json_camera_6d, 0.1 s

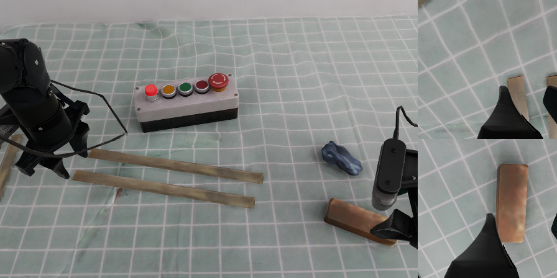R 250 101 485, -27 46 85, 43 -73 53, 63. L -234 38 579, 4 63 78, 44 -71 55, 40. Camera 517, -3 -60 -80
{"right": {"position": [0.250, 0.101, 0.485], "rotation": [-0.863, -0.505, -0.003, 0.427, -0.732, 0.531], "gripper": 0.063}, "left": {"position": [-0.234, 0.038, 0.579], "rotation": [-0.898, -0.321, 0.302, 0.439, -0.711, 0.550], "gripper": 0.040}}

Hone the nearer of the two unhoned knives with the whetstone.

{"right": {"position": [0.249, 0.103, 0.482], "rotation": [-0.865, -0.502, -0.004, 0.421, -0.728, 0.541], "gripper": 0.064}, "left": {"position": [-0.222, 0.041, 0.575], "rotation": [-0.942, -0.241, 0.234, 0.334, -0.746, 0.576], "gripper": 0.042}}
